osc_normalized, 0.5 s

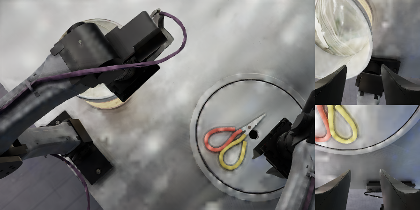R 319 -118 135, -2 -1 -100, 3 -100 1, 43. L 181 233 241, 28 14 -95, 3 -99 -13, 51. Camera 94 10 949, 15 17 -97, 75 -67 0

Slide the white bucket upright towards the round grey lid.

[0.000, 0.000, 0.000, 0.000, 0.000, 0.000, 0.00, 0.104, -0.131, 0.081, -0.023, -0.047, -0.002, -0.15]
